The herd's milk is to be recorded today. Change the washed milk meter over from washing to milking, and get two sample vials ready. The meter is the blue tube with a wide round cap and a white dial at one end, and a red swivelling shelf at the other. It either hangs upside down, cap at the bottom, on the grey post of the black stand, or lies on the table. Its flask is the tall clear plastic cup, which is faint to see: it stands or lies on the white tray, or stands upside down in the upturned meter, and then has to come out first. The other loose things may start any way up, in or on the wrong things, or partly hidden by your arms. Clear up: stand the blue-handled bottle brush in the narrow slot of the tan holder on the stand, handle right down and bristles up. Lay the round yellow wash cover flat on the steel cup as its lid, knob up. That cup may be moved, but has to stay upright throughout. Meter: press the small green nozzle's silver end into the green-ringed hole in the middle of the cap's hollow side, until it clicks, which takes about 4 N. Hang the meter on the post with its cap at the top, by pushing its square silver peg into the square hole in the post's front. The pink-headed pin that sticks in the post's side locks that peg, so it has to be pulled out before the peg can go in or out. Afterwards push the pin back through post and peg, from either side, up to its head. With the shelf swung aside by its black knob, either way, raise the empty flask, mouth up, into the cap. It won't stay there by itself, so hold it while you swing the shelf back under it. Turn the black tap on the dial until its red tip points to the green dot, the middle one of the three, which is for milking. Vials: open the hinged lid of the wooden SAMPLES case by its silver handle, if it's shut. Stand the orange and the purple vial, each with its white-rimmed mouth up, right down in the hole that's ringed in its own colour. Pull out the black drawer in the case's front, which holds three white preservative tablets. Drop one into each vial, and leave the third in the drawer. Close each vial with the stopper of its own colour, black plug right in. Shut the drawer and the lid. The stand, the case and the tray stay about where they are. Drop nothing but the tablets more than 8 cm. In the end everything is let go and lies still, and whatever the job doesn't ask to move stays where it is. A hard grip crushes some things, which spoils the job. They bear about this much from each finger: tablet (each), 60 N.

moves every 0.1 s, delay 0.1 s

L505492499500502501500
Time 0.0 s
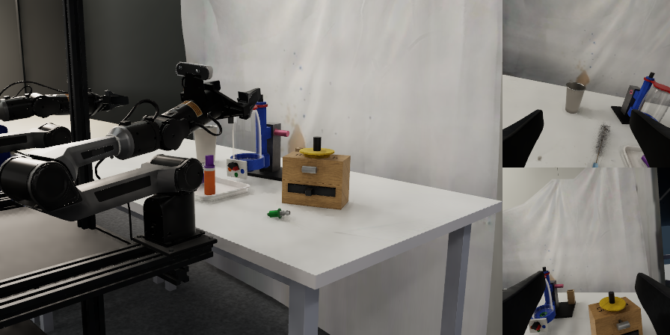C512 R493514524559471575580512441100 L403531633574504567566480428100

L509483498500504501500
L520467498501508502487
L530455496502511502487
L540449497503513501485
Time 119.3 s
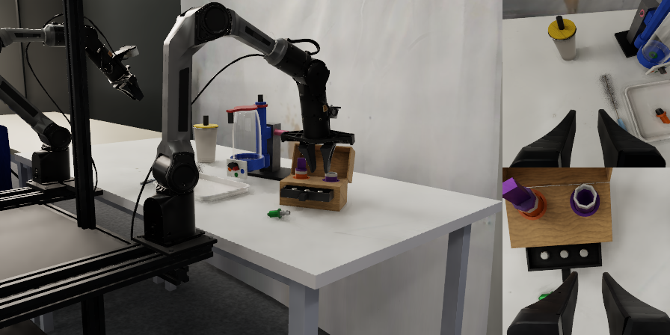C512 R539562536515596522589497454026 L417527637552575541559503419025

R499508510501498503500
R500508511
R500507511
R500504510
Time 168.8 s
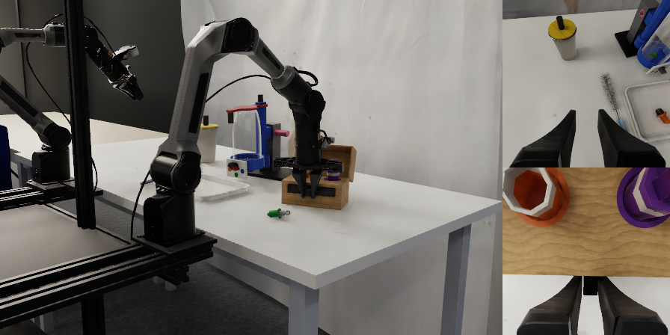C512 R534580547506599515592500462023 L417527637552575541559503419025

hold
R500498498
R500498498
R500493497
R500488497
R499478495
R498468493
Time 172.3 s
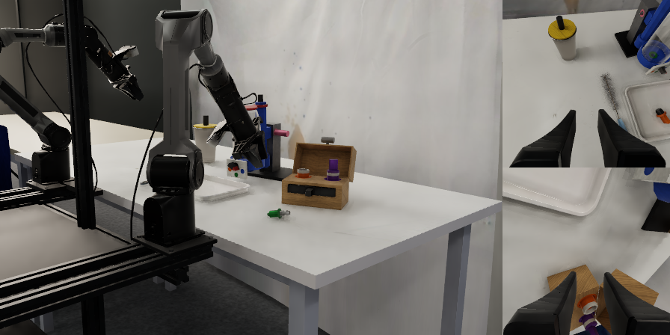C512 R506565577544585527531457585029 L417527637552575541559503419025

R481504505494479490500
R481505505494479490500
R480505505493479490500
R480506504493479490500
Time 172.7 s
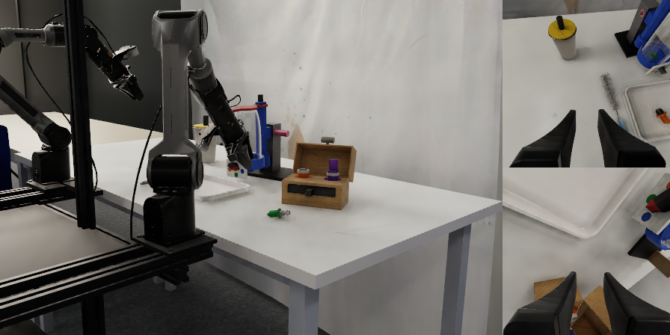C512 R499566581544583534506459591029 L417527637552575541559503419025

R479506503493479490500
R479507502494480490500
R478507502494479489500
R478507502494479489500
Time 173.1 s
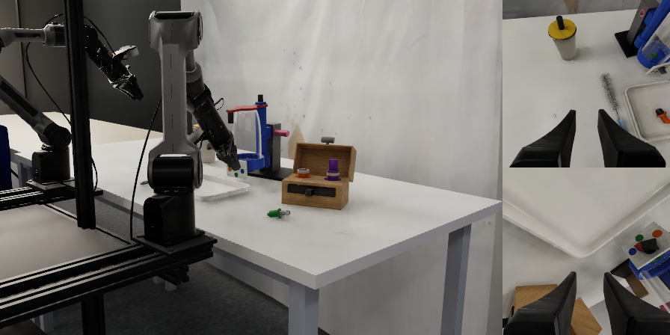C512 R490568584543581540480465591029 L417527637552575541559503419025

R478506501494479489500
R478506500494479490500
R478506499495479490500
R478506499495479489500
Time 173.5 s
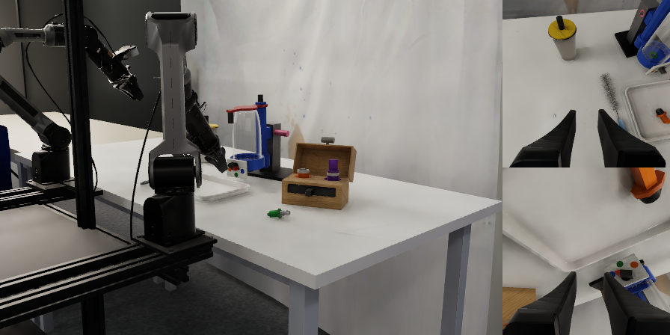C512 R480570587539579547455472585029 L417527637552575541559503419025

R477506498495479489500
R477506497495479489500
R477506496495479489500
R478506496496479489500
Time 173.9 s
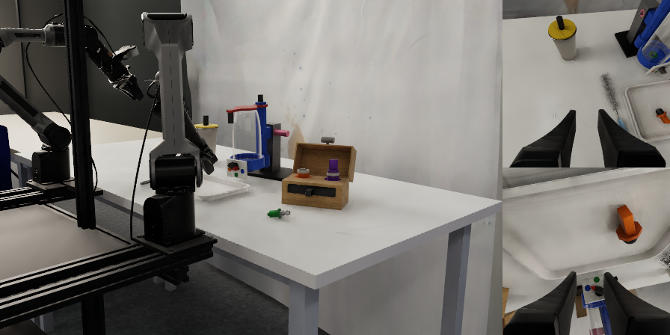C512 R468572588533578553431482570029 L417527637552575541559503419025

R488504496497486491500
R490503495497488492500
R491503494497488492500
R490503494498488492500
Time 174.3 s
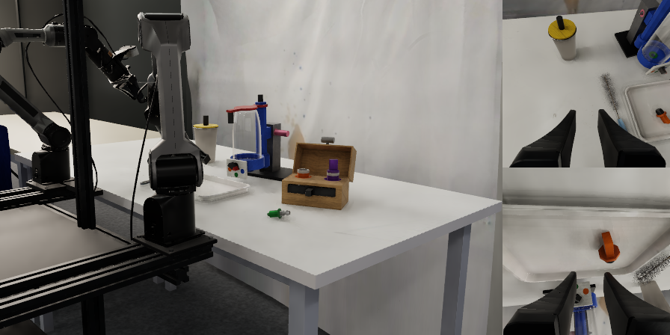C512 R462573588528578556420487559029 L417527637552575541559503419025

R496502495498491493500
R498501496499493494500
R499501495499494494500
R498502495499494494500
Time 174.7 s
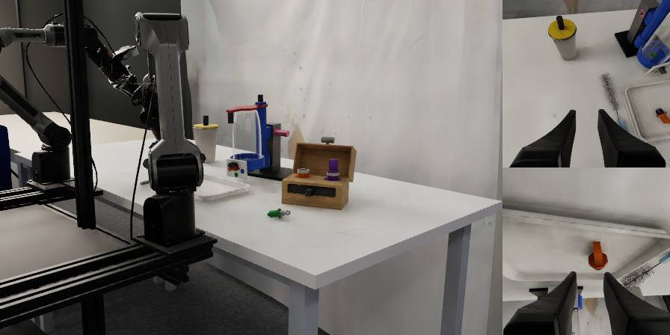C512 R458574588526577558414491550029 L417527637552575541559503419025

R498502495499494494500
R499502495499494495500
R499502495498494495500
R501501495499496495500
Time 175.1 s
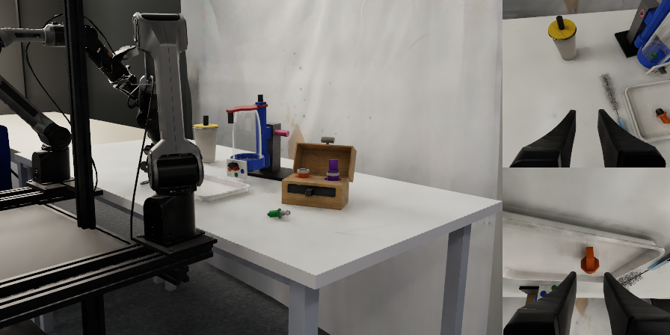C512 R454575587524577560410494543029 L417527637552575541559503419025

R504500496499497496500
R507500496499499496500
R508500497499500496500
R509500497500501497500
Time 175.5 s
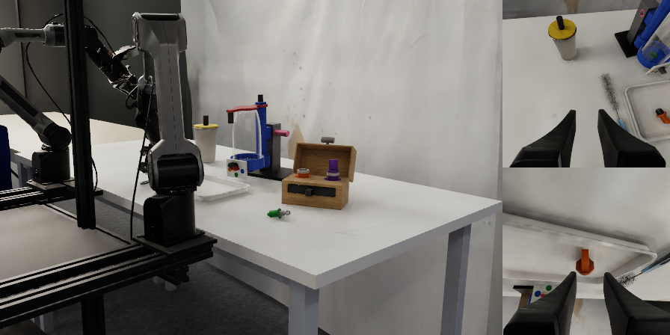C512 R453575587522577560408496539029 L417527637552575541559503419025

R509500497
R509499497
R509499496500501497500
R509500496499501497500
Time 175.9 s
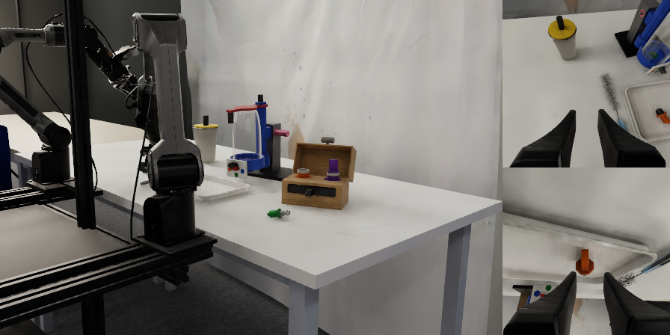C512 R453575587522577560408496539029 L417527637552575541559503419025

R509500496499501497500
R509499496500501497500
R508499497
R508499497
R509499497
R509499497
R509499497
R509499497
R509499496
R509499497
R508499497
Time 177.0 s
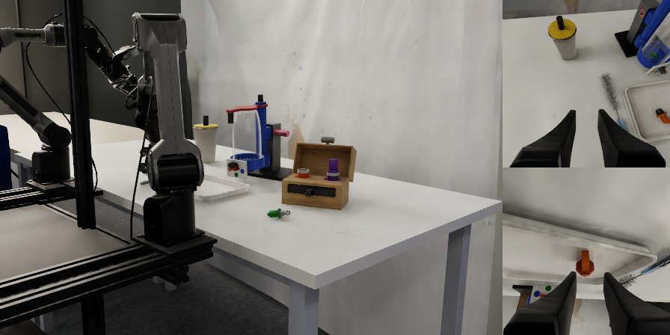C512 R453575587522577560408497539029 L417527637552575541559503419025

R508498498
R508498498
R508498498
R508498498
R508498498
R508498498
R508498498
R507498498
R504498499
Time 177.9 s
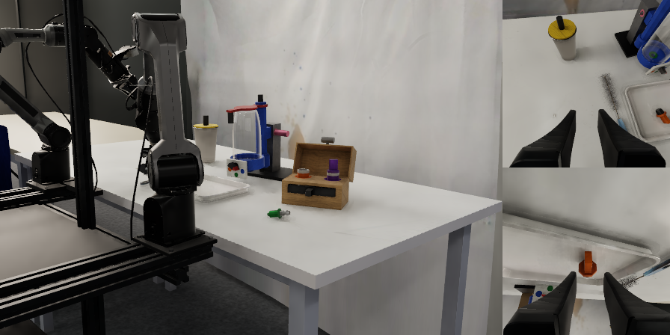C512 R454575586524577560408498539029 L417527637552575541559503419025

R502498500
R502498500
R501498500
R501498500
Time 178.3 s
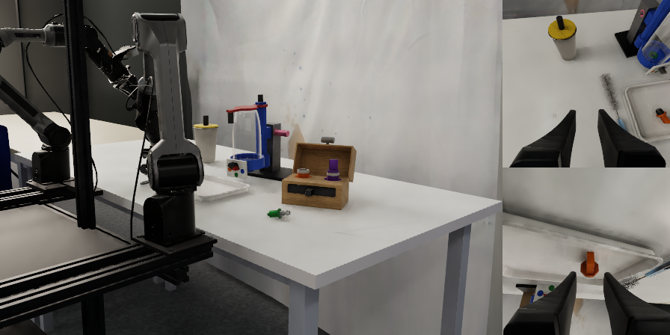C512 R454575586524577559408499539029 L417527637552575541559503419025

R501497500
R501498501
R501498501
R501498500
R501498500
R501498500
R501500502499501500500
R500502504
R500506508498503499500
R500511511497504499500
R502513511497503499500
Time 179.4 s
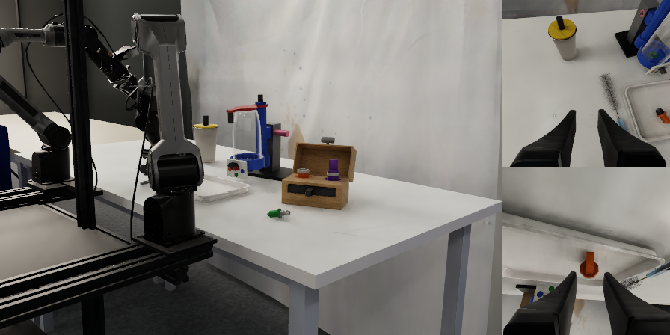C512 R454576587526577558409500540029 L417527637552575541559503419025

R502513510
R503511509
R503506507
R502505508
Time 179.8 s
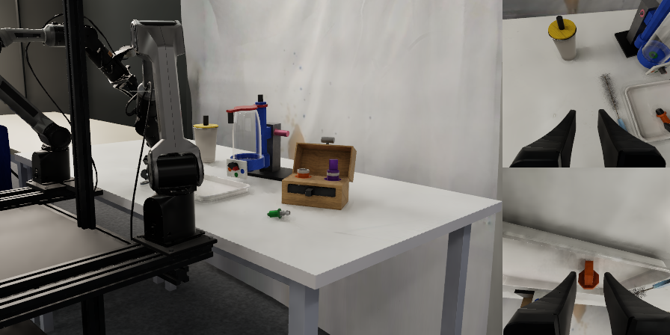C512 R455581589528578556409502542029 L417527637552575541559503419025

R502505508
R502507509
R501507509
R501506508
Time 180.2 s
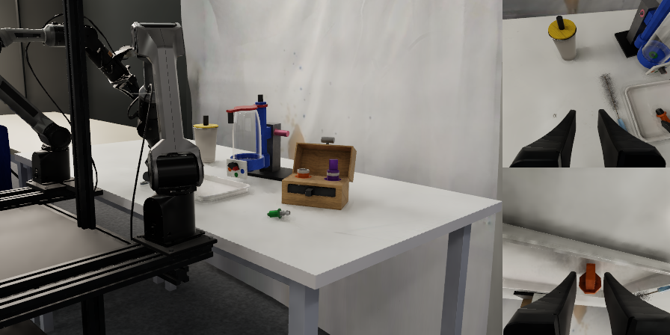C512 R456582591528578555409503542029 L417527637552575541559503419025

R500504506
R500502505
R499501504
R499500504
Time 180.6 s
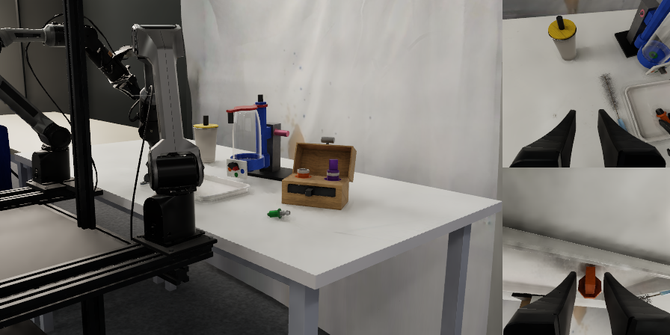C512 R456583591528578556409503542029 L417527637552575541559503419025

R499501504
R499501504
R499501503
R499501503
R499501503
R499501503
R499501503
R500500503
R500500502
hold
